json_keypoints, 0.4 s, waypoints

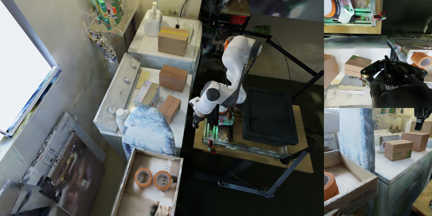R 199 305 237, 12 2 -99, -2 100 2, 0. Camera 277 834 1257, 13 -50 -85, -97 -24 -1
{"arm": {"points": [184.8, 302.7, 355.9, 199.6, 295.1, 236.6, 199.3, 315.1, 237.0]}}

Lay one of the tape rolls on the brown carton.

{"arm": {"points": [184.7, 307.3, 355.7, 200.1, 280.0, 236.1, 199.0, 339.9, 237.2]}}
